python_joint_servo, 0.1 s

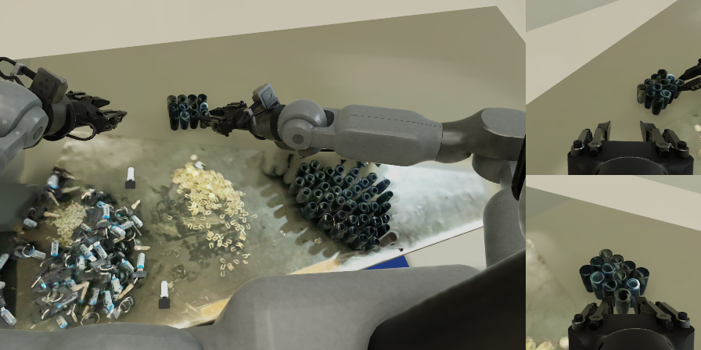R joints 15 61 -74 92 94 -19 22, 580 111 46, 50 55 -67, 72 -69 -2, 29. L joints -35 -8 81 -104 -72 27 14, 530 310 136, 60 -41 -69, -58 -81 -3, 44. Camera 2 202 869, 44 -23 -87, -11 -97 20
right.servo_j([0.261, 1.062, -1.284, 1.611, 1.636, -0.339, 0.390])
right.gripper.move(0.029)
left.servo_j([-0.608, -0.135, 1.413, -1.813, -1.253, 0.475, 0.243])
left.gripper.move(0.044)

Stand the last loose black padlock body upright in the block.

right.servo_j([0.263, 1.060, -1.283, 1.611, 1.639, -0.341, 0.388])
right.gripper.move(0.037)
